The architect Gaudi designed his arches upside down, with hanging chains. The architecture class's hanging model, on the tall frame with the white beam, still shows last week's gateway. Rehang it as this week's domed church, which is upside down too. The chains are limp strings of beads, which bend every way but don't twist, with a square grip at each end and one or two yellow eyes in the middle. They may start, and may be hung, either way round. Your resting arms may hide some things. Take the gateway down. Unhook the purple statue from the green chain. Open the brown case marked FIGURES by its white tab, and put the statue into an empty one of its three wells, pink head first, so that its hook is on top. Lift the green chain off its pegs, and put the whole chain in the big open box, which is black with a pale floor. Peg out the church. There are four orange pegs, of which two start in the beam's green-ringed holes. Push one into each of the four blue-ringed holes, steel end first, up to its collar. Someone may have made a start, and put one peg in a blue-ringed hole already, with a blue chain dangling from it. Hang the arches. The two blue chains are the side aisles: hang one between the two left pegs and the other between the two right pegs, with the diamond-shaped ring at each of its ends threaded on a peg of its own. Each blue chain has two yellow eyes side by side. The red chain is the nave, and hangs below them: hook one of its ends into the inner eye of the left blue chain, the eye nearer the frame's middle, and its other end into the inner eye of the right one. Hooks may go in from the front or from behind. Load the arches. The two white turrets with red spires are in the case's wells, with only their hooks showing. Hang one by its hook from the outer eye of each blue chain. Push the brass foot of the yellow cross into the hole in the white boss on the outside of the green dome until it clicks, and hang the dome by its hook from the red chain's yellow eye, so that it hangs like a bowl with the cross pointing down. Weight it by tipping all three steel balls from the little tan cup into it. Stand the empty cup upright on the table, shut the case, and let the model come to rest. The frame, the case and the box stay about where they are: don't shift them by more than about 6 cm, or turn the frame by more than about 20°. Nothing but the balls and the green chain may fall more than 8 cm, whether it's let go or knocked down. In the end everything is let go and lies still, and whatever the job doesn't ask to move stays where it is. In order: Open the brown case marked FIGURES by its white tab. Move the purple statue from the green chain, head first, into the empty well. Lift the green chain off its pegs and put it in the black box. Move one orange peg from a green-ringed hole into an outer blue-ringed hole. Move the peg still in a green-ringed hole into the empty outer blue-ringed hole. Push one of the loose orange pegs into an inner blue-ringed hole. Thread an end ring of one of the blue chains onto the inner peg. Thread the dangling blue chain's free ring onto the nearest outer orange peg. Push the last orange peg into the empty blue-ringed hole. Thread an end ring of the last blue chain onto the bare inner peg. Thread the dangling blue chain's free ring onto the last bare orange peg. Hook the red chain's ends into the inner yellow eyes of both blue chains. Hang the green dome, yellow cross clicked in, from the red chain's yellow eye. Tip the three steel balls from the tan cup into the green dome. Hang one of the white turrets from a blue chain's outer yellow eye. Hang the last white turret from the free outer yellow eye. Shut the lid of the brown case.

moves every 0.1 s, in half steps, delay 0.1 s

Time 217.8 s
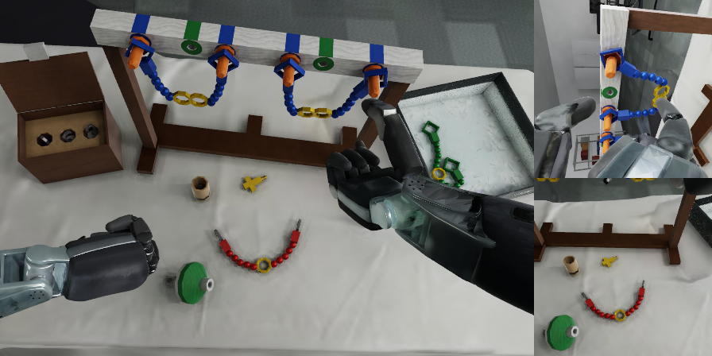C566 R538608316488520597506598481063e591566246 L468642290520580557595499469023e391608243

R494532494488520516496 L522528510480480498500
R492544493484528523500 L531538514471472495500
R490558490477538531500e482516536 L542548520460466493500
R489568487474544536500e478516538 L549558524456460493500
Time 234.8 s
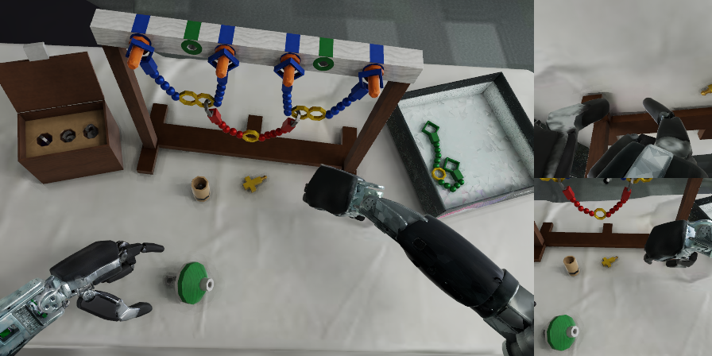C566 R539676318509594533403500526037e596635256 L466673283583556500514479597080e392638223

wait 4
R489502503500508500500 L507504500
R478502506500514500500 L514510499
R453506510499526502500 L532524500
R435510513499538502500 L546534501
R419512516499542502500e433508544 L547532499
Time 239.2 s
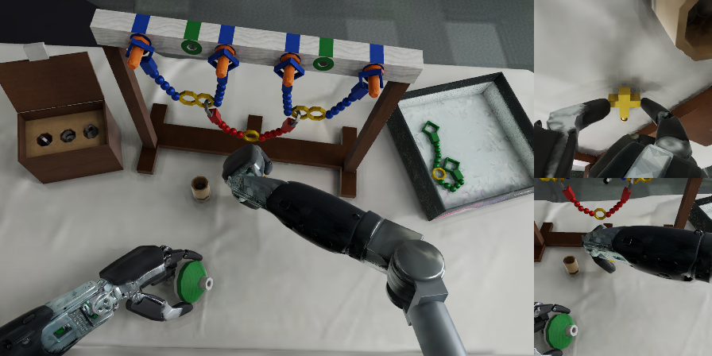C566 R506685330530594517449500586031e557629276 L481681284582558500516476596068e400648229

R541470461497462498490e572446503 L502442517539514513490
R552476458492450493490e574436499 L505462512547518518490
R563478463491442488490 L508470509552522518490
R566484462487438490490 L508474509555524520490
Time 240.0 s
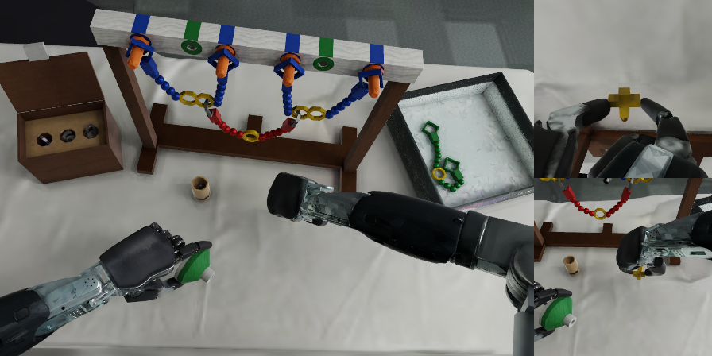C566 R527677312522595523404517522031e584610271 L483667289566570526553432550068e396638239

R557486469490446490490 L512484511555524520490
R550488473492454491490 L512488511555524520490
R537490480494464494490 L509496512552524521490
R530492485496472495490 L507498511554524522490
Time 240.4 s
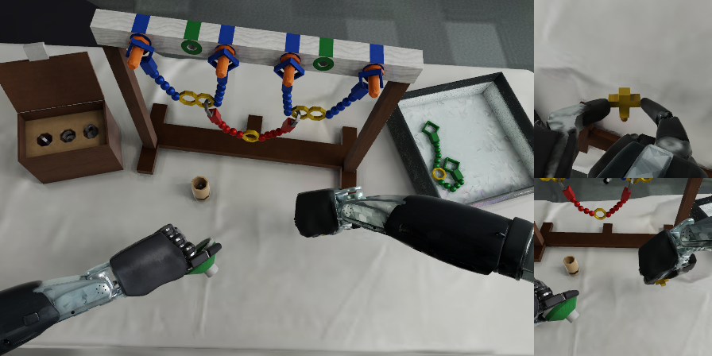C566 R539675306519595524405524482031e591604267 L486665292561566543570429509068e397634243

R520494489496480495490 L507500511555522520490
R513496494497488498490 L506502513553522519490
R506498497500494500490 L508506514552524521490
L508508514554524522490
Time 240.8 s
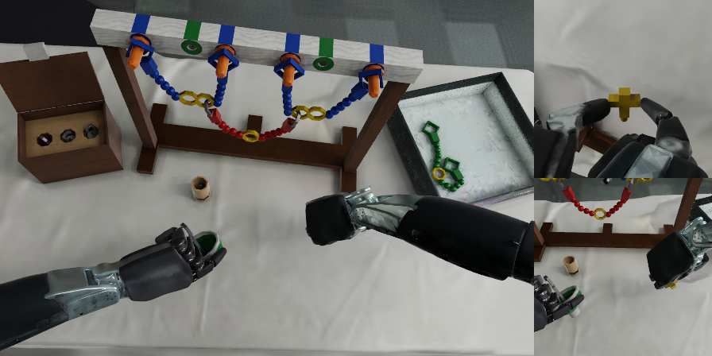C566 R542674304518595524408525470031e594602265 L487666294560555558579447470068e398632247

L509508512553522519490e511504513
L510508510552522518490e512504511
L508508509544518516490
L508504509536516514490
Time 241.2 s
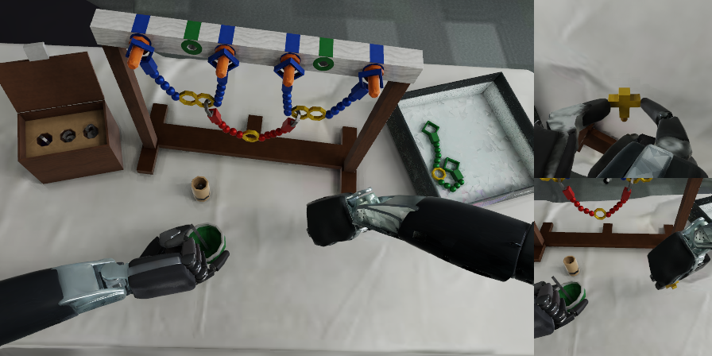C566 R543674304518595525408526469031e594602265 L488669297563538568577481440068e400631250

L508502507528514512490
L507502504523510509490
L505500503516508505490
L505500503510506503490
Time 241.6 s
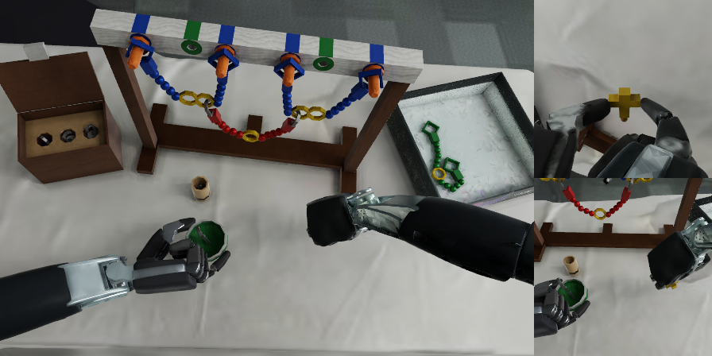C566 R543674304518595525408526469031e594602265 L489669299565531569573497432068e401631252

L504498500506504501490
Re494492503 L503498499
Re494492503 L503498499
L503498499
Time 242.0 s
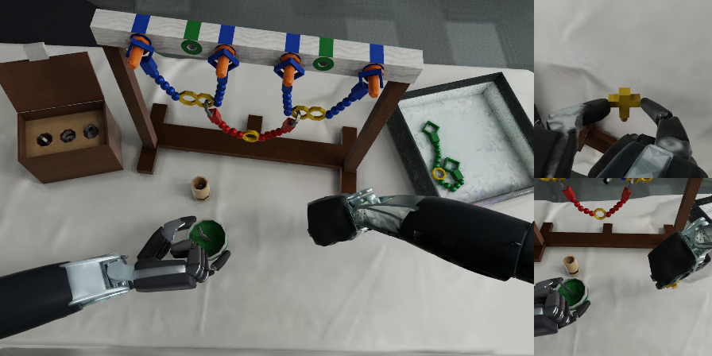C566 R543674304518595525408526469031e594601265 L489670299566530569572500431068e402631253

L503496499
L503496499
L503498499
L503498499
L504496498
L504496498
L503498499
L503496499
L504496498
L504496498
L503496499
L503496499
L504498498
L504498498
L503496499
L503496499
L503496499
L503496499
L504496498
L503498499
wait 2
L503500499497492501490
L504504500497486501490
L504508500497472505490
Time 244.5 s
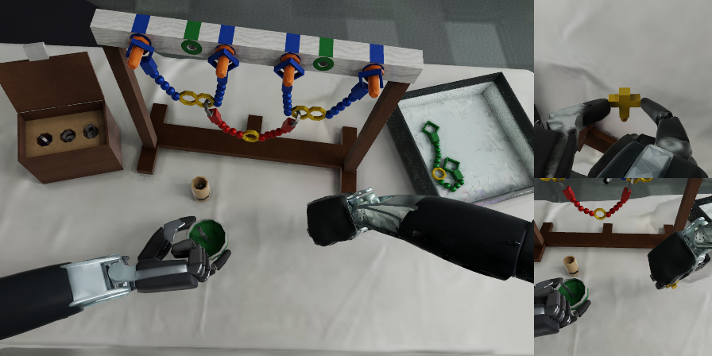C566 R543674304518595525408526469031e593601265 L489670299563531571575500434068e402631253

L503514502495460509490
L505514499493458508490
L505514499493458508490
L505512499494464506490
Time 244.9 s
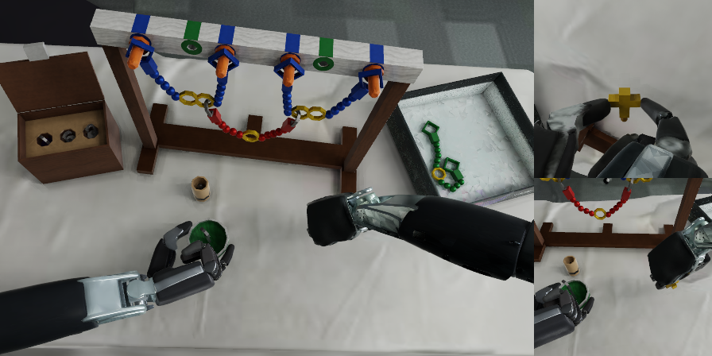C566 R543674304518595525408526469031e593601265 L489674300533538586592505462068e405637253

L505510499495470504490
L505506499496480502490
L505502499497488501490
L502500501500494500490
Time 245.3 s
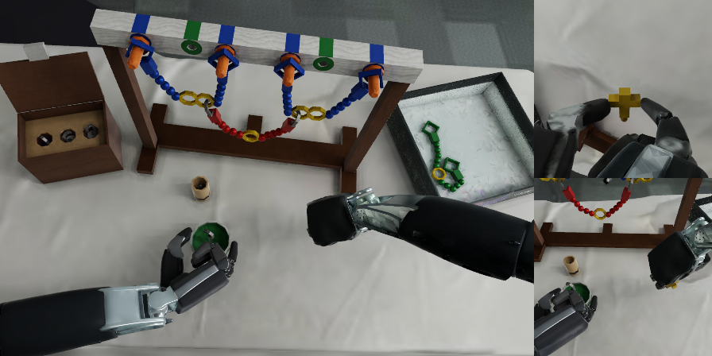C566 R543674304518595525408526469031e593601265 L490675300518541590597506478068e409641253

hold
hold
hold
L501498498500506496490
L504494498499510490490
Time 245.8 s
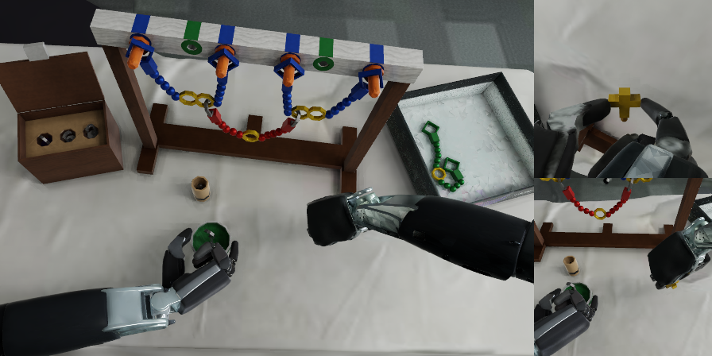C566 R543674304518595525408526469031e593601265 L490675300519540590597505477068e409642253

L503488495500520479490
L506484494501530470490
L504482493500536468490
L506482494499538465490
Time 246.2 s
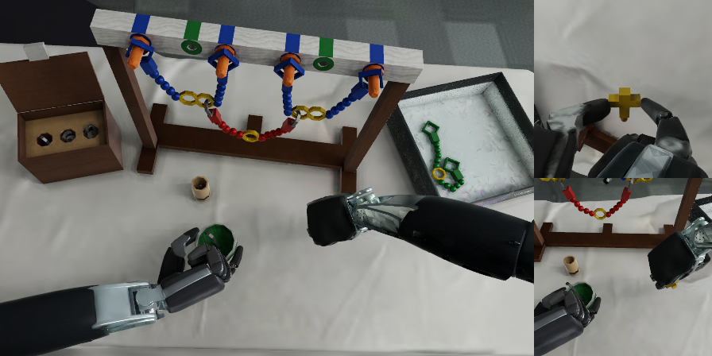C566 R543674304518595525408526469031e593601265 L493672298543534583590488458068e406640251

L506482494500538463490
L506482494500540463490
L505484496499536465490
L506484497500532468490
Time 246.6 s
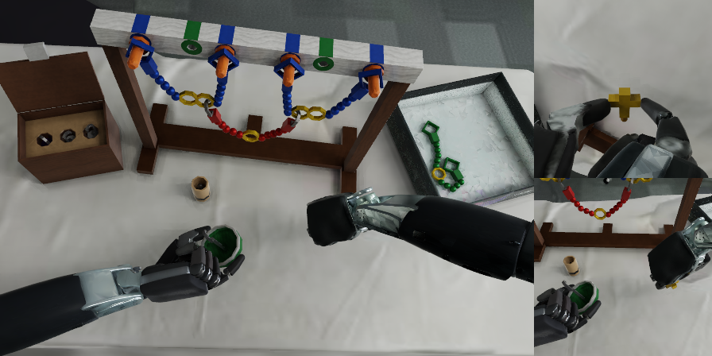C566 R543674304518595525408526469031e593601265 L495668296574518565566465434068e404639250

L508486498500528472490
L505490499500522479490
L504492500501514487490
L503494502501508491490
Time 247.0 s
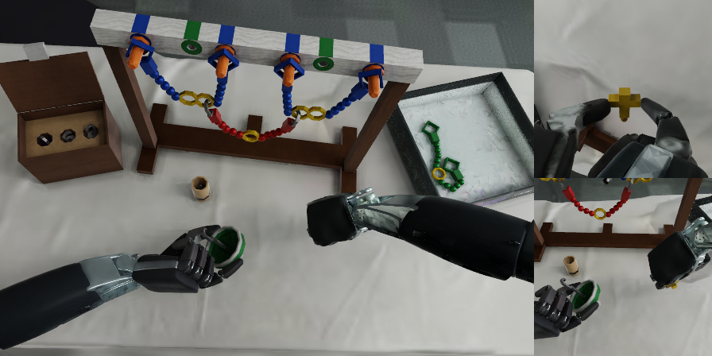C566 R543674304518595525408526469031e593601265 L496665295587503549545455423068e407642251

hold
hold
hold
hold
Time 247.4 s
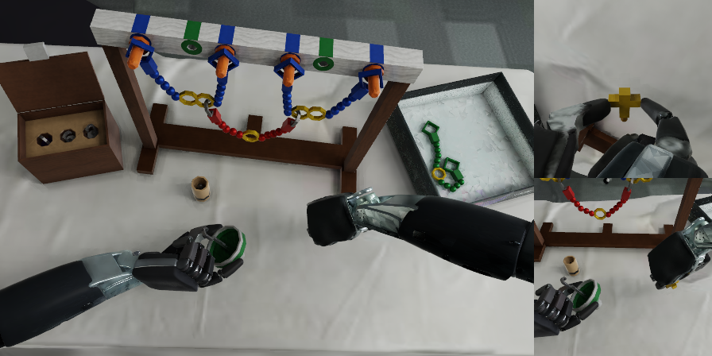C566 R543674304518595525408526469031e593601265 L496665295589500547541453422068e408643251

R496498500505496499490 L504498505494496499490
R494498499511494497490 L507498508489494498490
R487498495522488494490 L518496517478490494490
R483498493532482493490 L526492527467484493490
R475498490542474492490 L531490534459480490490
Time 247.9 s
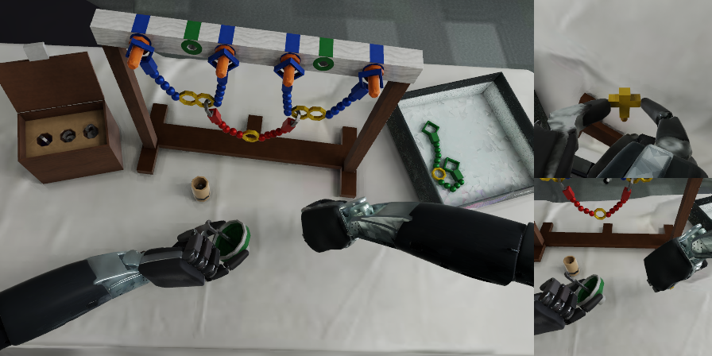C566 R540674303519591538411532467031e593600265 L499664298585504552545443431068e410644252

R472496488550470490490 L535488539455476490490
R467496485553470489490 L536488534459478490490
R467498485553470489490 L532488528464484491490
R468498484550470490490 L524492523472488493490
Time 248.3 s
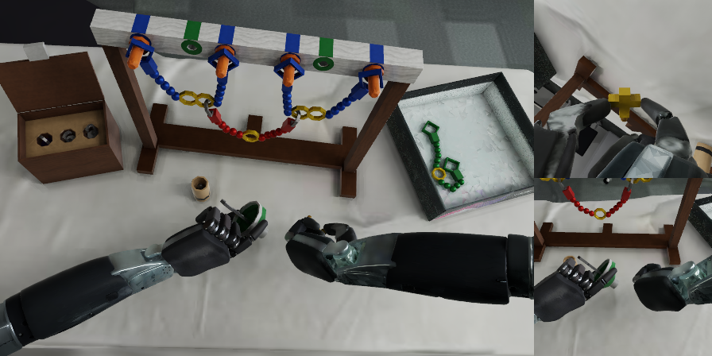C566 R534673301513568573422552465031e591600266 L506662306576517563549422461068e415648253

R470498485547472490490 L518492520480488495490
R475500488540474491490 L513496514486492496490
R479502488535478492490 L508498507492496498490
R484502491528484495490e492526507 L502500504
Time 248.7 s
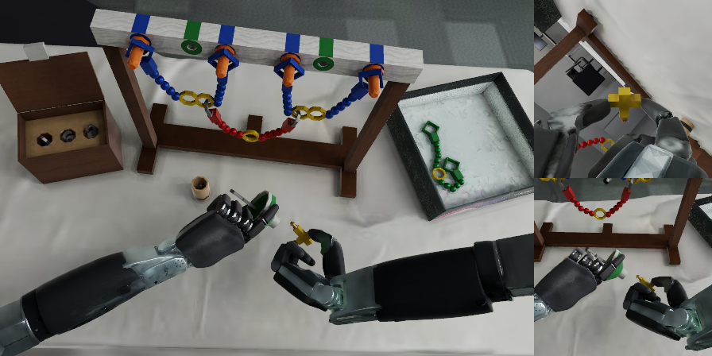C566 R528672299500538592433569472031e587602270 L509661309573523565548416476068e419650255

R486502492521488496490e498528503
R491502495514492496490
R493502496510494499490
R497502498505498499490
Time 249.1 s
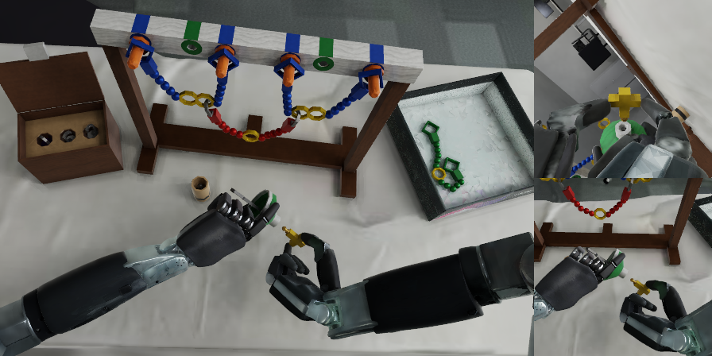C566 R526672298492523597437574477031e585606271 L509661310572523565548415477068e419650255

R498502499
Re507508495
Re507508495
hold
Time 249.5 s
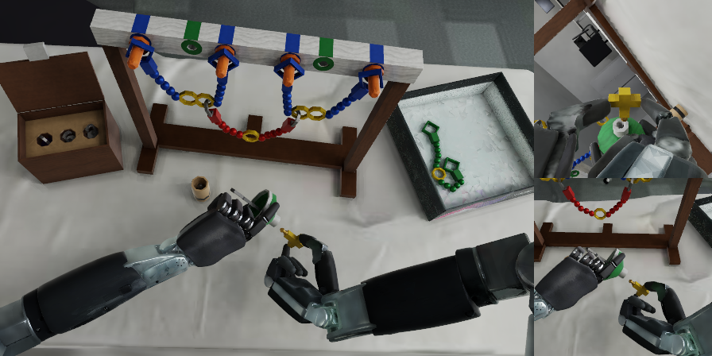C566 R525672298492523597438575477031e585607271 L509661310572523565548416477068e419650255

hold
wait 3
R498496503
R496492507503498499490
R494490506
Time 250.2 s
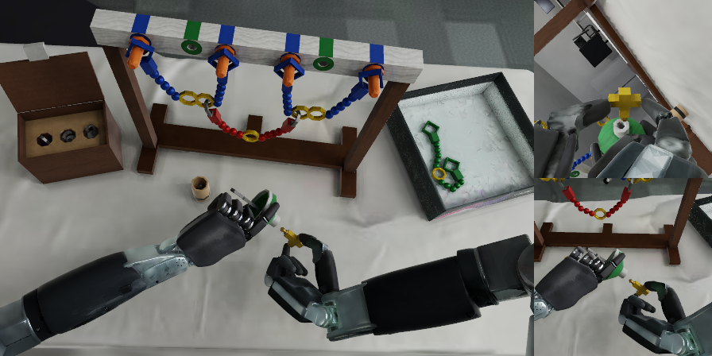C566 R525672298492523597438575477031e586608271 L509661310572523565548416477068e419650255

R494490506503496499490e511506493
R495494504e513508494
hold
hold
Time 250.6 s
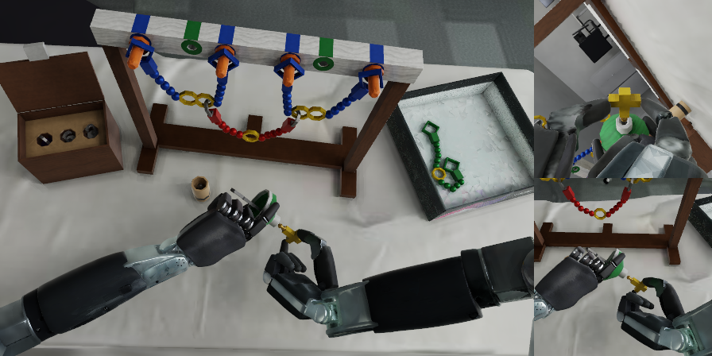C566 R524670299490522597439575477031e587608270 L509661310572523565548416477068e419650255

hold
R496498500497502501490
R493498500
R490496501
R491496504
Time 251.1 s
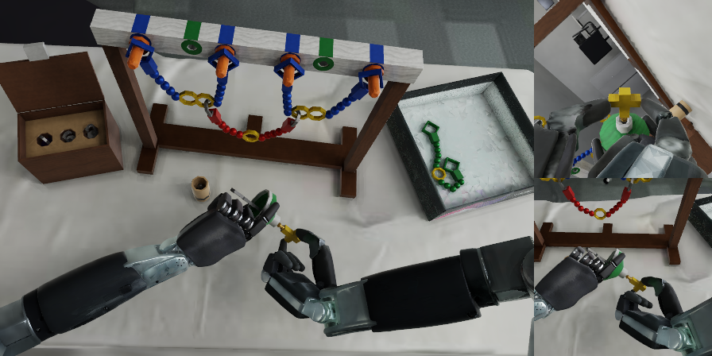C566 R523670299491522597438575477031e587608270 L509661310572523565548416477068e419650255

R494496503e507516495
R492496502e510520494
R492496502
R492496502
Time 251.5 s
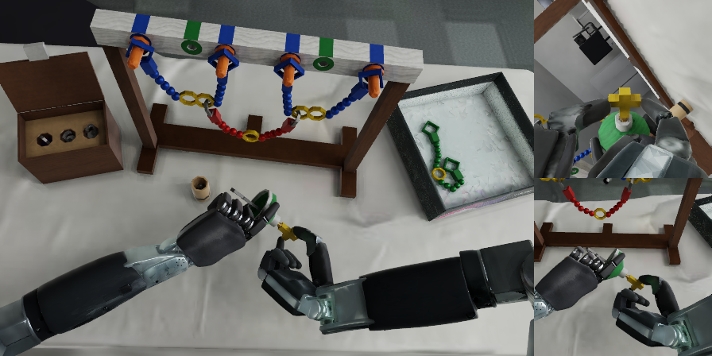C566 R522669300492523597438575477031e587610270 L509661310572523565548415477068e419650255

R490496501
R490494501
R493496500e505514496
R494498499e506514497
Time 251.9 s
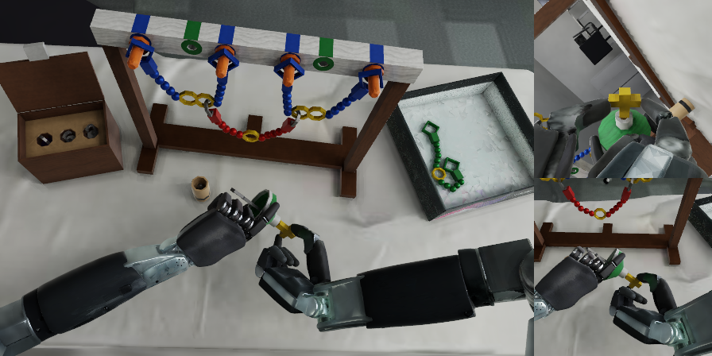C566 R521668301492522597439576477031e587611270 L509661310572523565548415477068e419650255

R497502498
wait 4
R496498500
R493496500
R492496502
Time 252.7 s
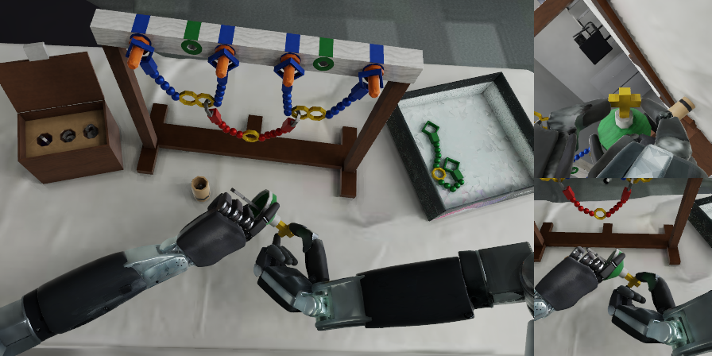C566 R521668301492523597438575477032e588612269 L509661310572523565548416477068e419650255

R489494503
R487492502e504514498
R487490502e505518496
R500500500500500500490 L505500496
